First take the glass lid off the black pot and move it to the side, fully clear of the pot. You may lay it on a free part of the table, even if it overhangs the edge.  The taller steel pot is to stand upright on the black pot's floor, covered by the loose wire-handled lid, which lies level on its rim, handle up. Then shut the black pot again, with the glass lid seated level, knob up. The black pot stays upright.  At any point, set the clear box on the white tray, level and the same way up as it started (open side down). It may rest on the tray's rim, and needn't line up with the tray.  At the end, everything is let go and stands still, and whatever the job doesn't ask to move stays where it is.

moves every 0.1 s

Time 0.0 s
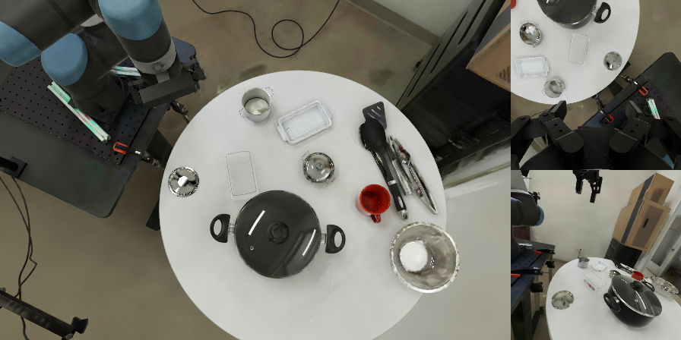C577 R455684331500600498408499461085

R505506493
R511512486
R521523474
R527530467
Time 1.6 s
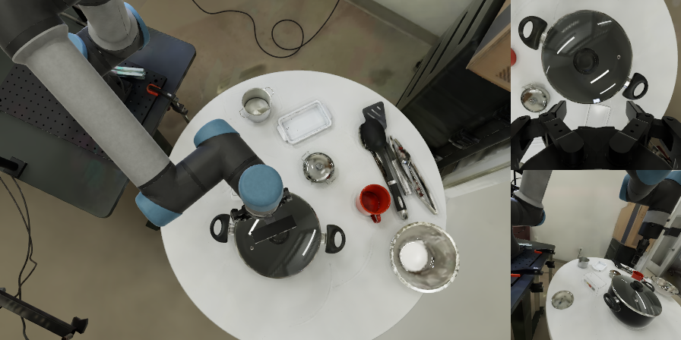C577 R503732275501600499408500461085

R532544459
R527541465
R517532479
R510526487
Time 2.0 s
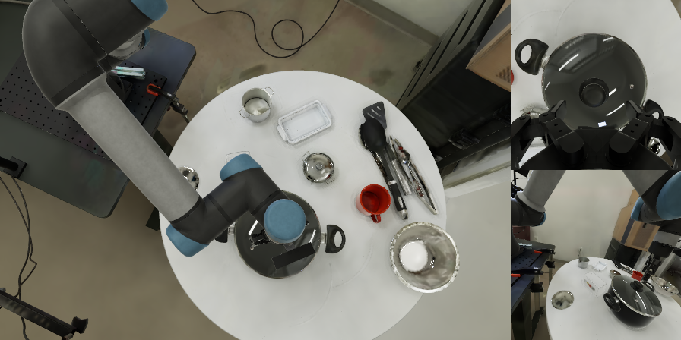C577 R513745264501600499408500461085

R503515496
R500509498
R499504500
R499504501
R499504501
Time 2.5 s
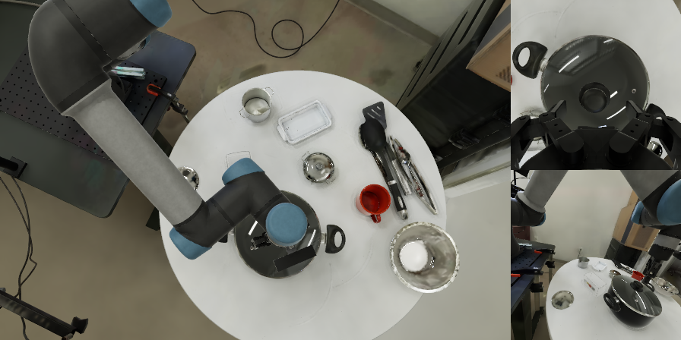C577 R513747263501600499408500461085

R499504501
R499503501
R499502501
hold
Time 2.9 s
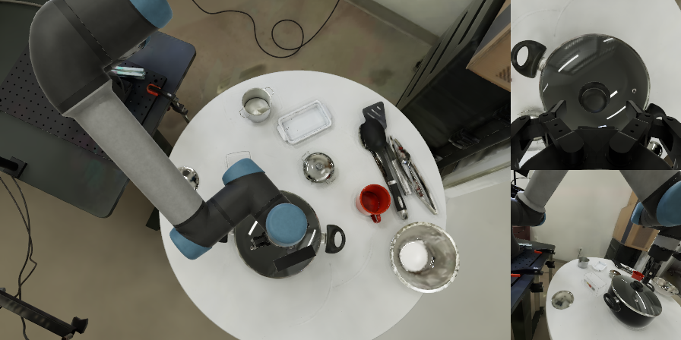C577 R513747263500600499408500461085

hold
hold
R500509504501500501479
R500518507501500501479
R500521507501500500481
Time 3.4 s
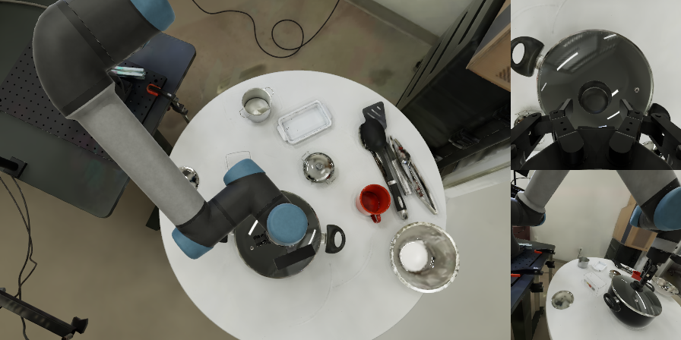C577 R513751265499600500408500461065

R500518505
R500514502
R500514501
R500509500
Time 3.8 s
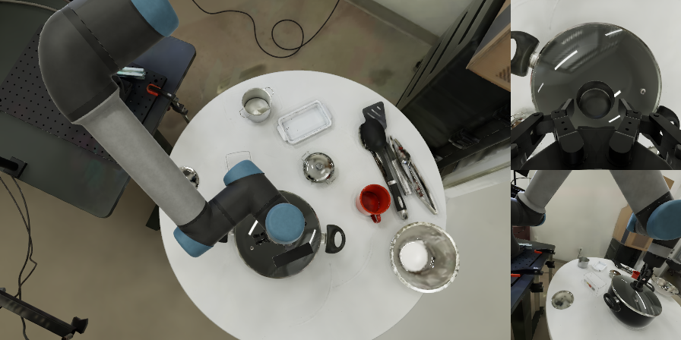C577 R513756265500600500408500461064

R500504500
R500500500
R501500501
R501500500500500500460
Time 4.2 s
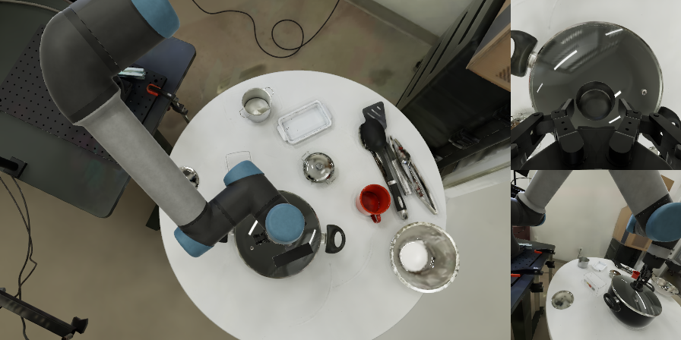C577 R513757265500600500408500461063

R501499500500500500460
R500498500500500500460
R500498500500500500460
R500487500500500500460
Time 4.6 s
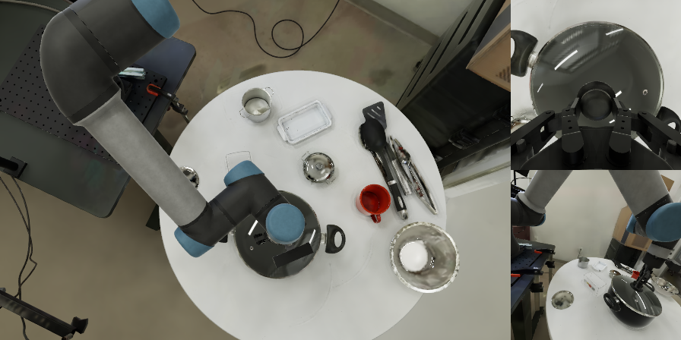C577 R513757266500600500408500461044

R500476500500500500460
R501469499500500500460
R502469498
R502478498
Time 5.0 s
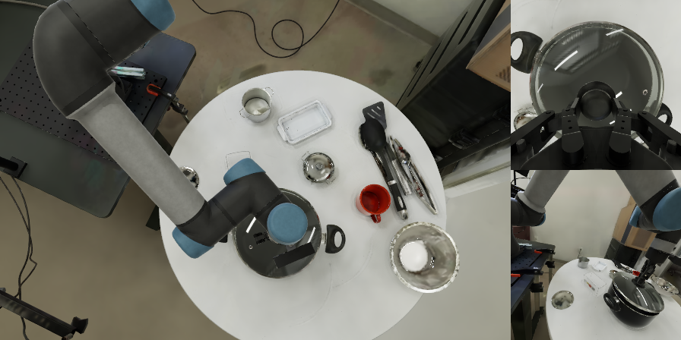C577 R513750266499600502408500461044

R502485498
R502490498
R502490498
R502490498
R502491498
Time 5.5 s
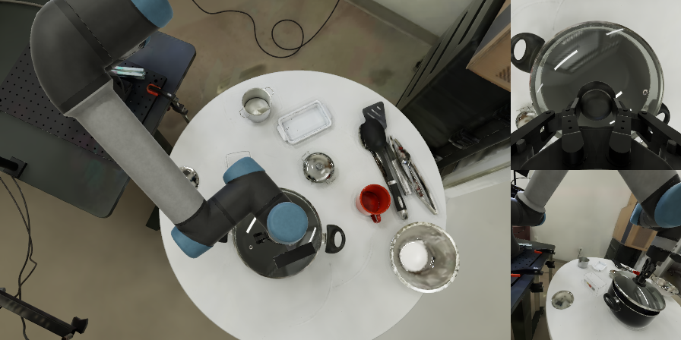C577 R513748266499600501408500461044

R501493498
R501496499
R501497499
hold
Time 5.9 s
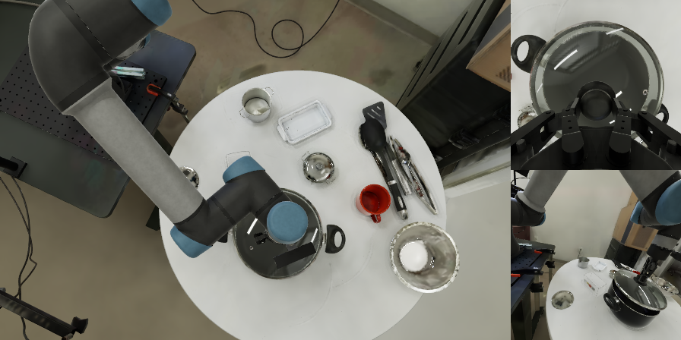C577 R513747266500600501408500461044

hold
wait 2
R499493493
R498487487
R496483468
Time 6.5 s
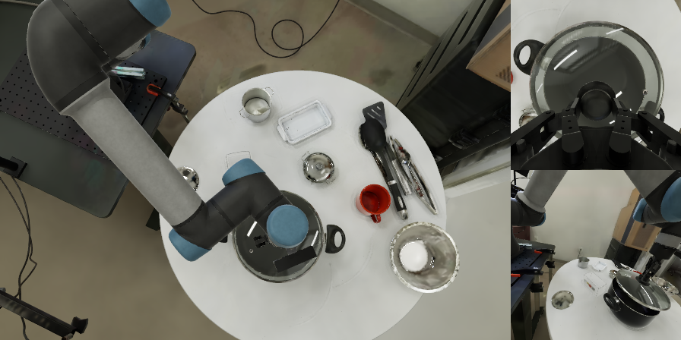C577 R513744262500600501408500461044

R494484454
R492487437
R490492432
R489497428
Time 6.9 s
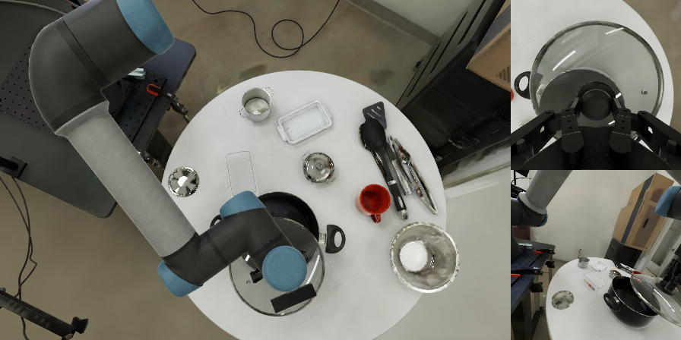C577 R511737241501600500408500461044

R489500428
R489506428
R489510428
R490524433
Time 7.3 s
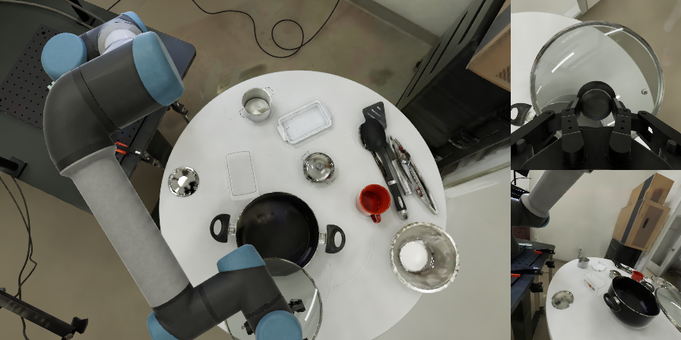C577 R509736214501600499408500461044

R491535439
R492555456
R493565469
R495577487
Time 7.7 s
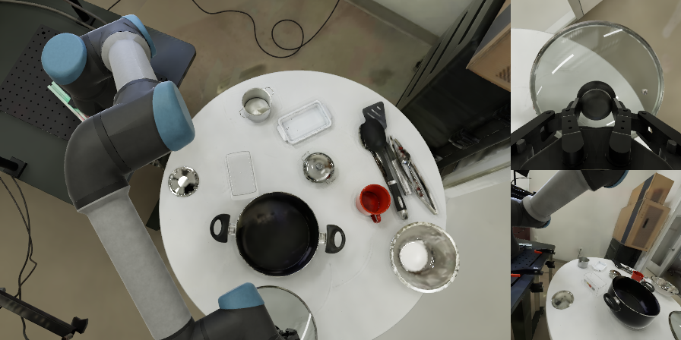C577 R507751199501600500408500461044

R497580495
R498575501
R498567502
R498551502
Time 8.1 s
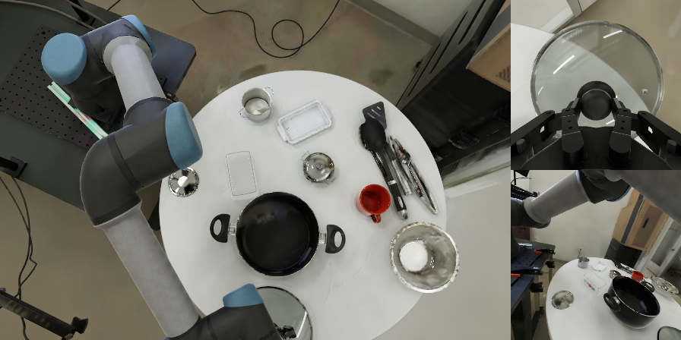C577 R508772198501600499408500461044

R497541503
R497529503
R497525503
R497519503
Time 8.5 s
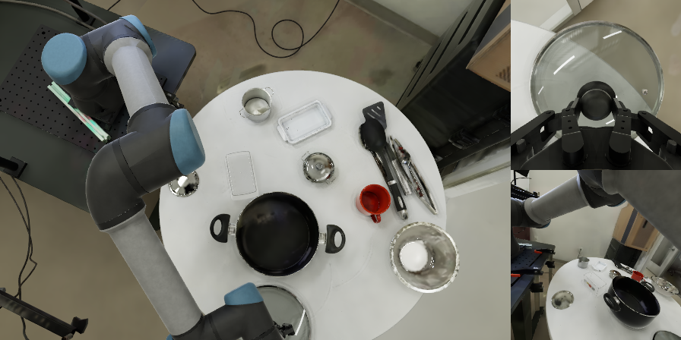C577 R508778198501600499408500461044

R497516503
R497513503
R497513503
R498509502
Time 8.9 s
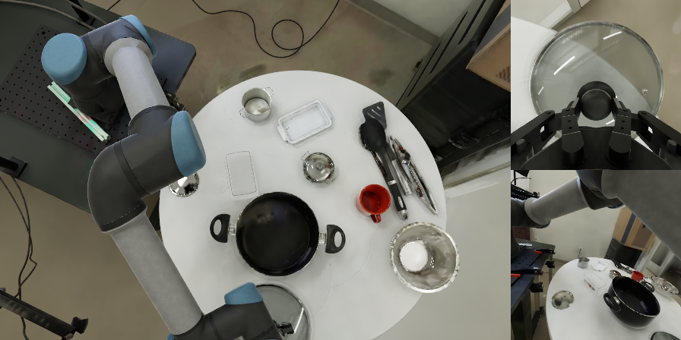C577 R507782198500600500408500461044

R499505501
R499502501
hold
R500500500500500500522
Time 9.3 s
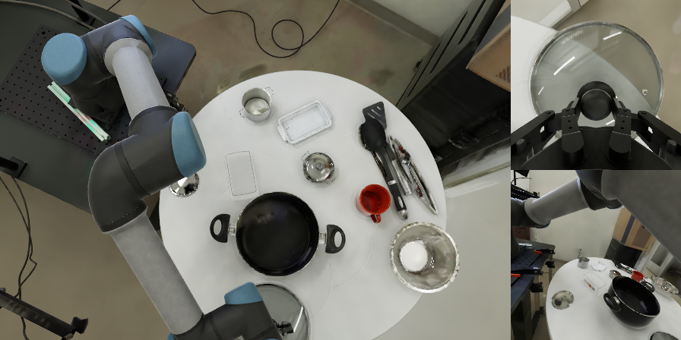C577 R507782198500600500408500461044

R500500501500500500522
R500500501500500500522
R500500501500500500515
R500498499
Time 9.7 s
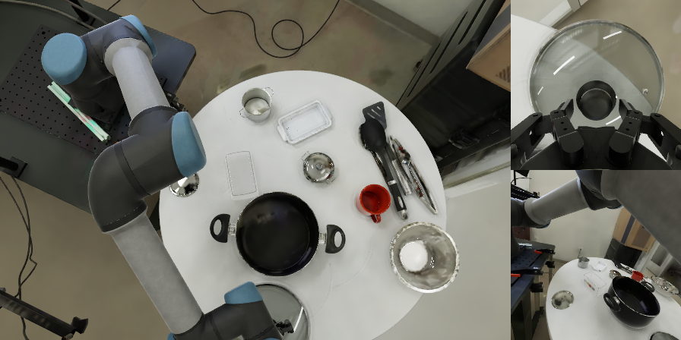C577 R507783199500600501408500461066

R500498500
hold
hold
R501497499
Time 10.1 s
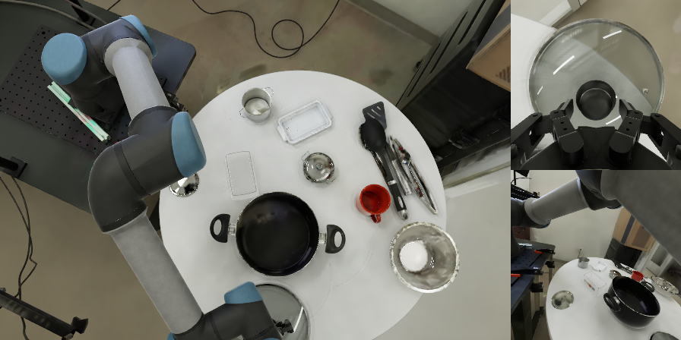C577 R507783199500600501408500461066

R501497499
R501497499
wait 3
R500488500
R500477501
R501459509
R501449517
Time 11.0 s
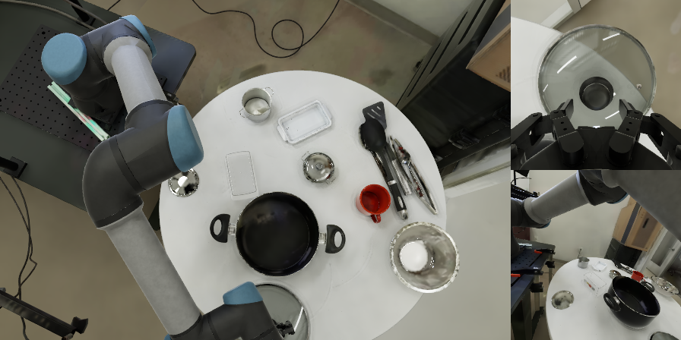C577 R507773200500600500408500461066

R501449538500506500466
R501455553500513500466
R502472570500517500468
R503482574500517500484
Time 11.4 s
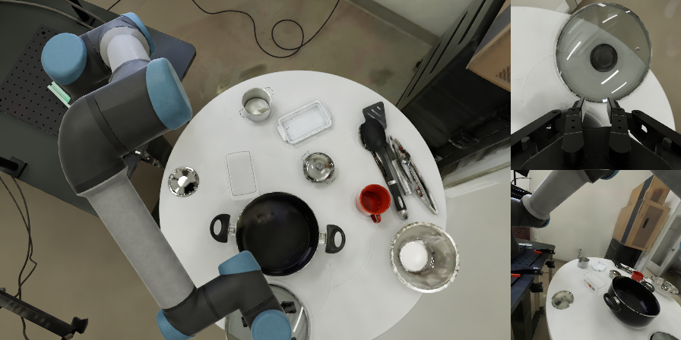C577 R507759219500600500403500475032

R503495579500517500500
R502498578500517500500
R502502579500516500500
R502502578500516500500
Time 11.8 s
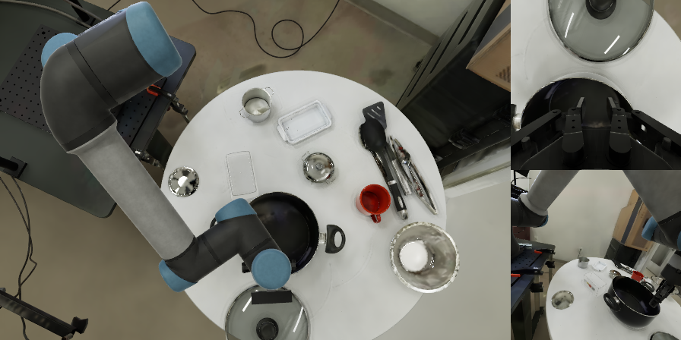C577 R506758244500600501400500493032

R503502579500516500500
R502502579500517500500
R502502579500516500500
R502502579500517500500
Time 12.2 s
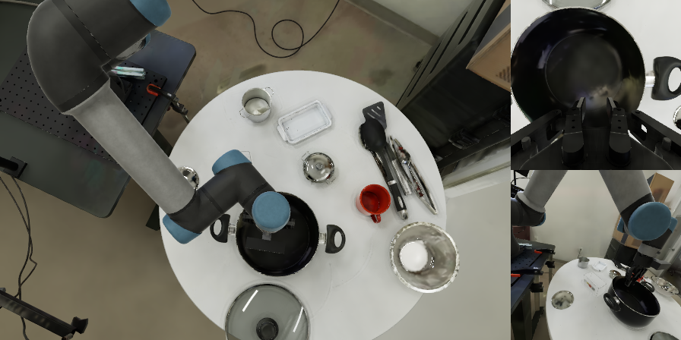C577 R506759275500600501401499516032

R502502579500516500500
R502502579500516500500
R502502579500516500500
R502502579500517500500
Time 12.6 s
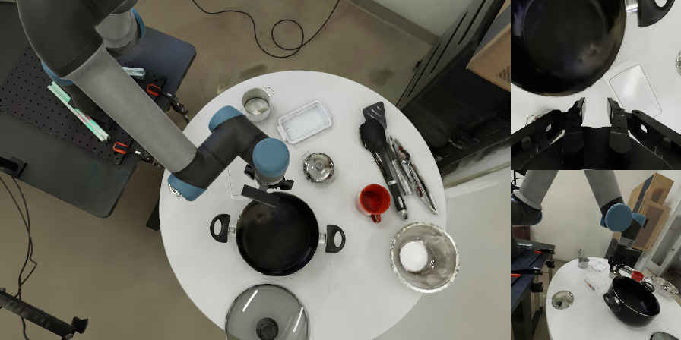C577 R506760300500600501406499533032

R502502579500517500500
R502502579500516500500
R502503579500515500500
R501504579500514500500
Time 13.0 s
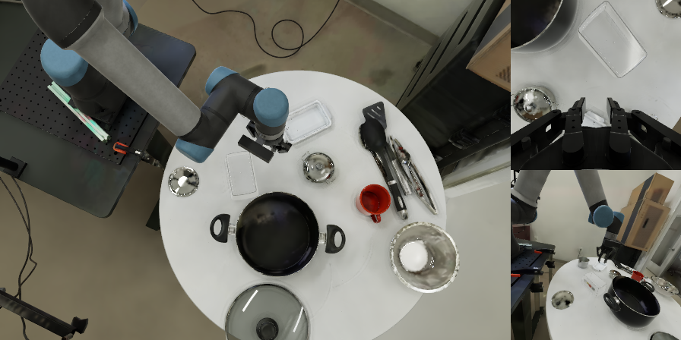C577 R506760332500600501416499554032

R501509578500515500500
R501513576500515500500
R501522562500514500500
R499529550500512501500
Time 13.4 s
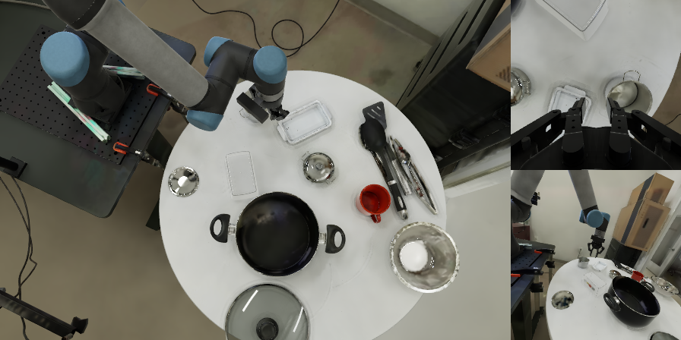C577 R506763355500600500425500567032

R498530527500507501500
R497526514500503501500
R497517503
R497511502
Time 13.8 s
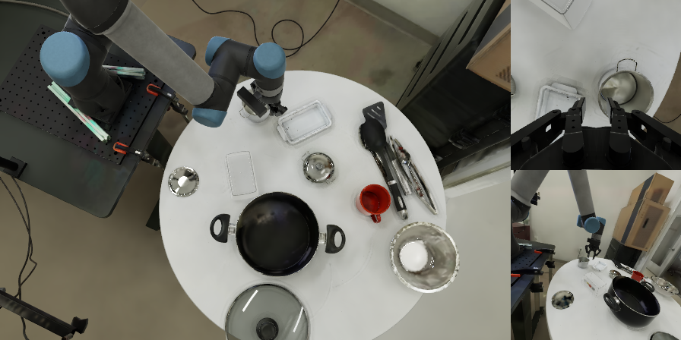C577 R506771362501600500430501571032

R497506502
R497506501
R497506501
R497506501
R498504501
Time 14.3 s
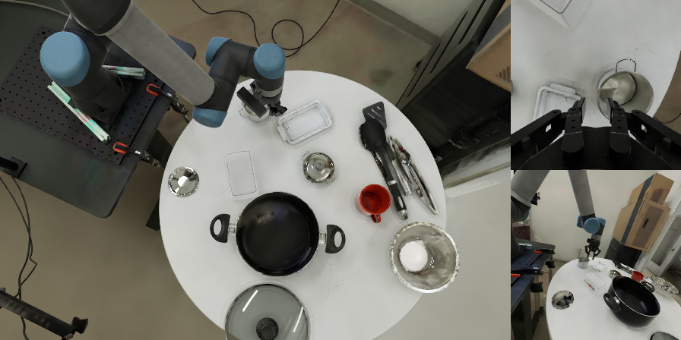C577 R506772362500600500430500571032

R498502501
hold
hold
hold
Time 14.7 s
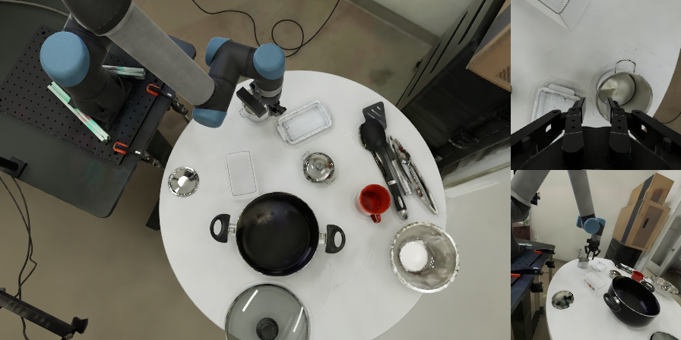C577 R506772362500600500430500571032

hold
R499507502
R499513503
R498516503
R499513502
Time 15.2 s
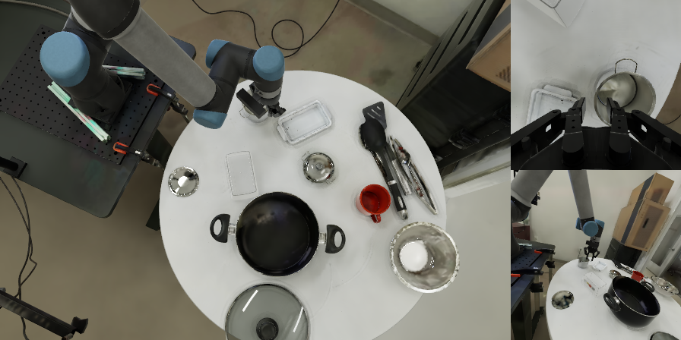C577 R505776363500600500430500571032

R499512501
R500512501
R499512500
R499512500
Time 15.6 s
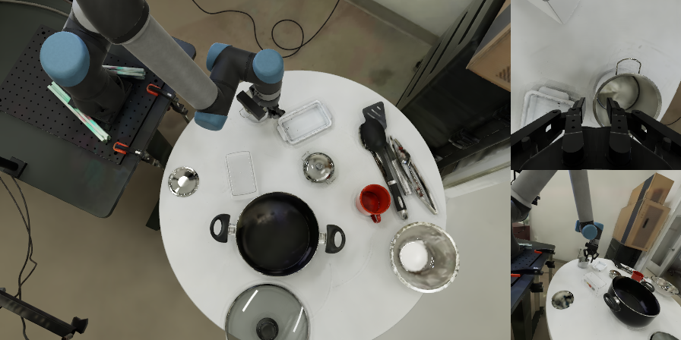C577 R505780363500600500430500571032

R500508500
R500504500
hold
hold
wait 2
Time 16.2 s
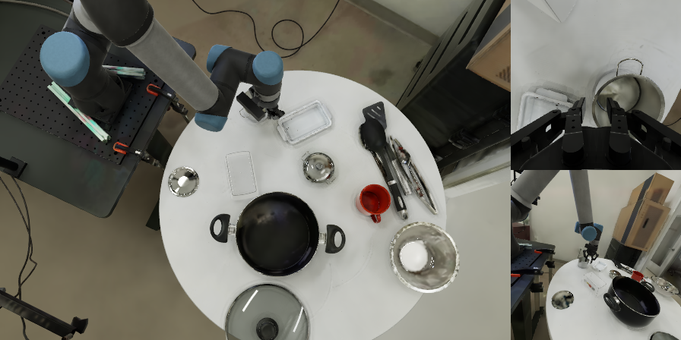C577 R505782363500600500430500571032

R500499499500500500468
R500499499500500500468
R500498499500500500470
R501497499500500500486
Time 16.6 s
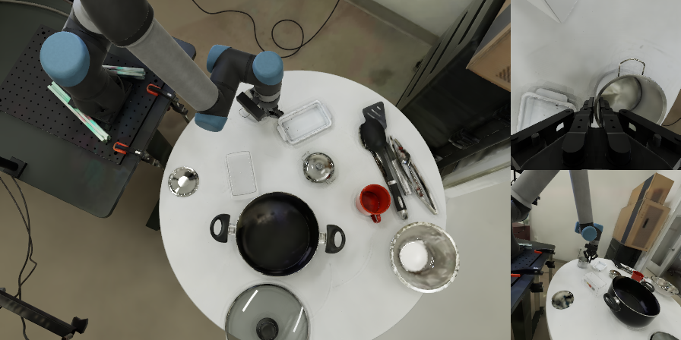C577 R505782363499600500430500571007

R501487500500500500493
R501476499500500500493
R501469499500500499493
R502471499
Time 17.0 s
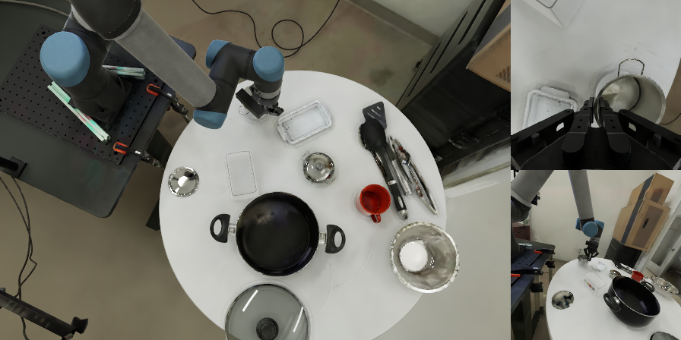C577 R504777363499600500430499571007

R502481499
R502489499
R502495499
R502495499
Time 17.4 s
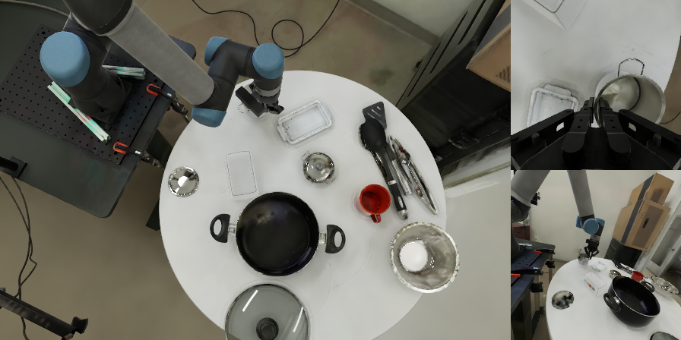C577 R504773363499600500430499571007

R502495499
R502496500
R501498500
hold
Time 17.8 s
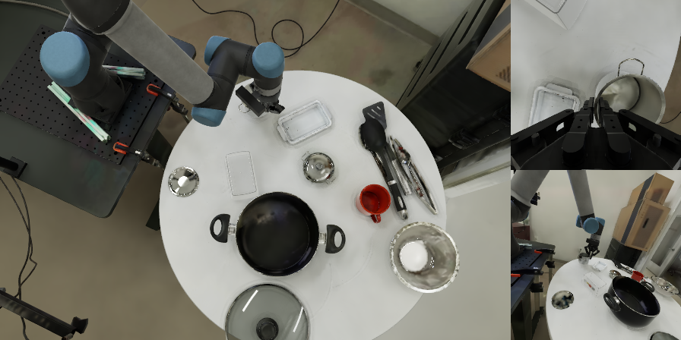C577 R505772363500600500430500571007

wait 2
R501491497
R501482494
R503472478
R505469464
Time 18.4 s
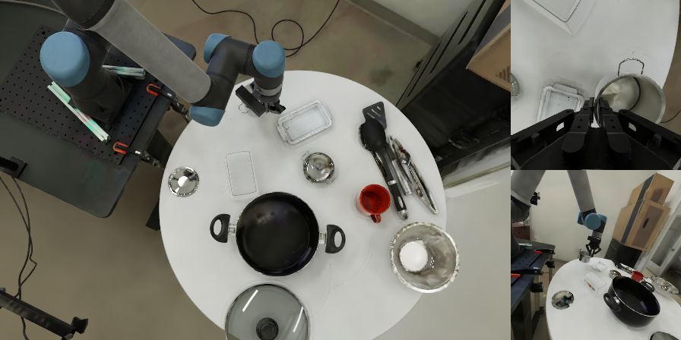C577 R506765359500600500430500571007

R507470445
R508474436
R509479429
R510482428
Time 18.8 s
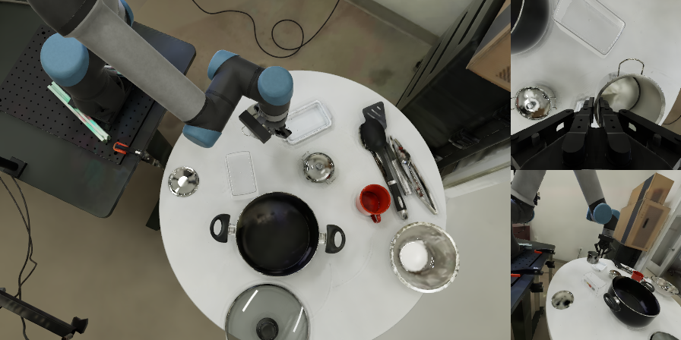C577 R509756336500600500430500571007

R509484428
R508487429
R508489429
R508490429
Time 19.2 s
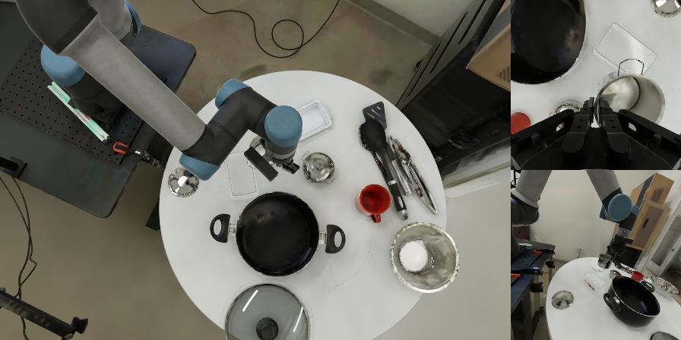C577 R513749310501600500430501571007

R508490428
R508491428
R508493428
R508495429
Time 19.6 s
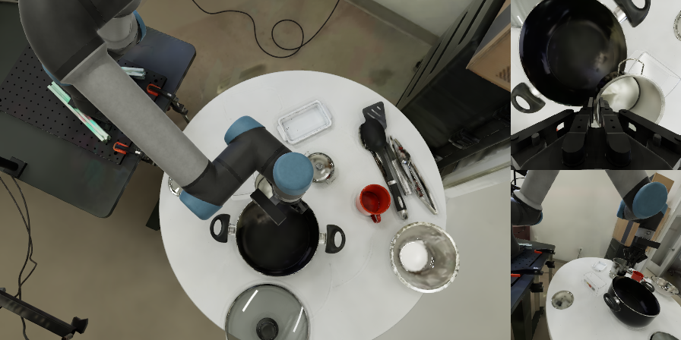C577 R517744288501600500430501571007

R507503430
R507511431
R505528444
R504540457
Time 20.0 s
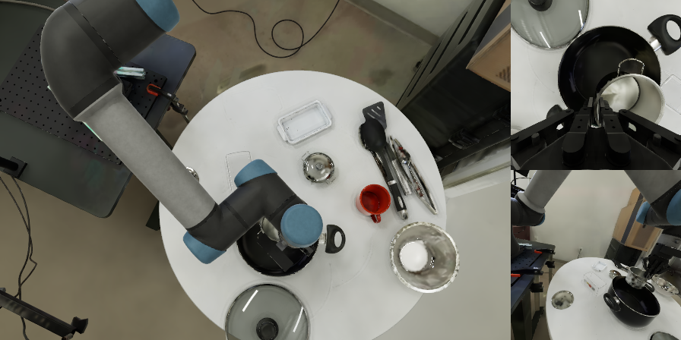C577 R521747261501600499430501571007

R502559478
R501568489
R499569498
R498563500
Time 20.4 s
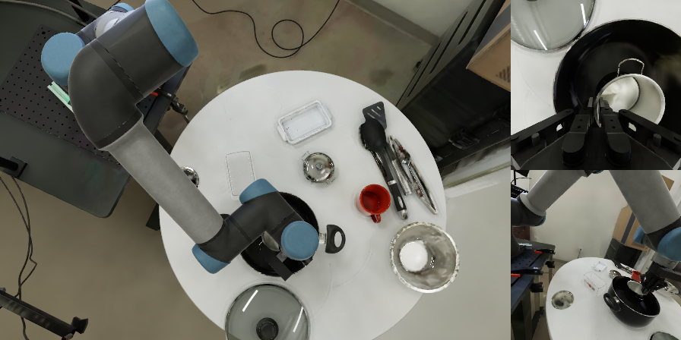C577 R522766257501600499430501571007

R498548501
R498537502
R498526502
R498523503
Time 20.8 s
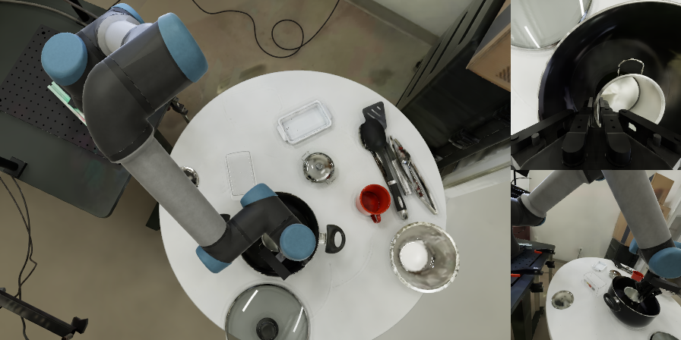C577 R522776257501600499430501571007

R497517503
R497512503
R498509503
R498509502
R498509502
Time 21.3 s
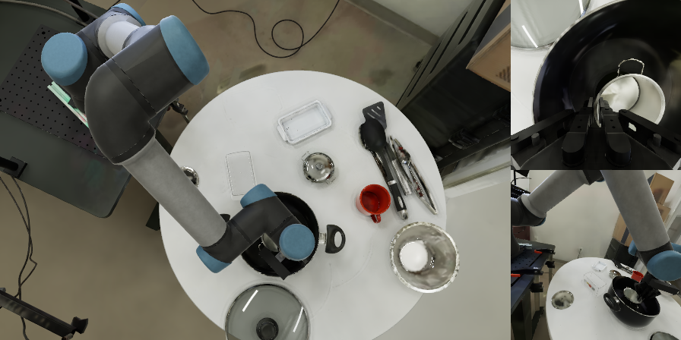C577 R522778257501600499430501571007

R498508502
R499506502
R499503501
R500502501
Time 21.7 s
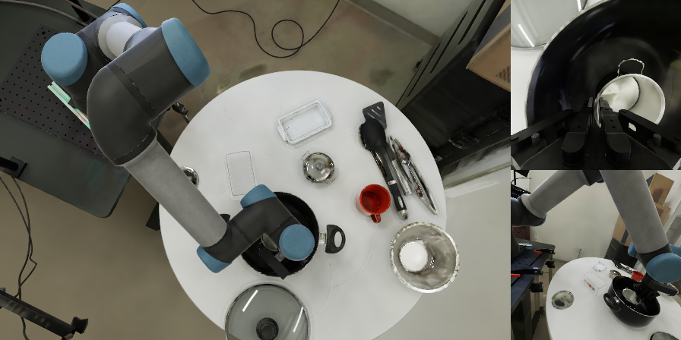C577 R521780257500600500430500571007

hold
R500500501500500500523
R500499500500500500523
R500499500500500500523
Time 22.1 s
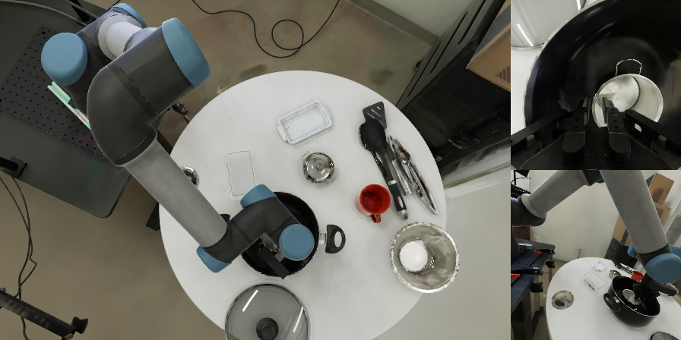C577 R521780257500600500430500571025

R500499500500500500511
hold
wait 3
R500489500
R500478500
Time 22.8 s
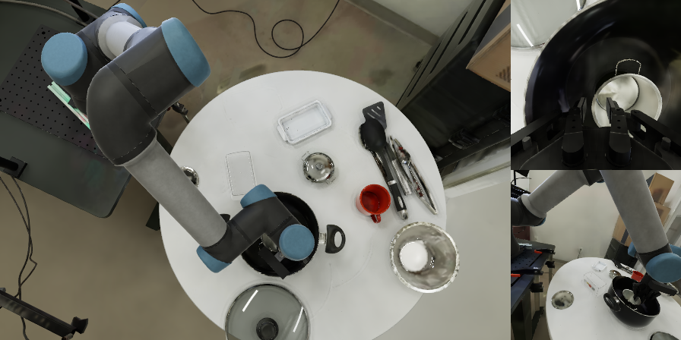C577 R521780257500600501430499571030

R494460504
R488449507
R473447517498502501514
R461452525497503503514
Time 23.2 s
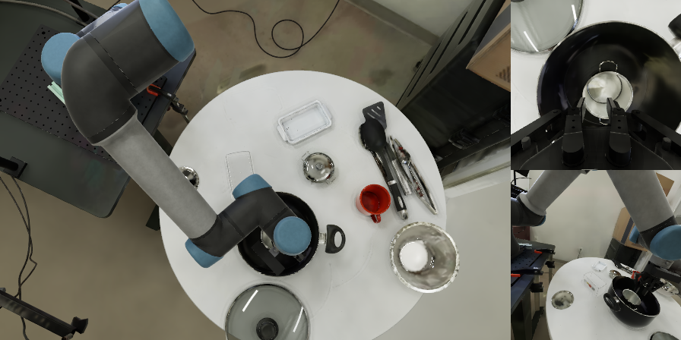C577 R515764262498600500430499572038

R447467534495504505512
R442478536495504505500
R438491539495504504500
R438495539495504504500
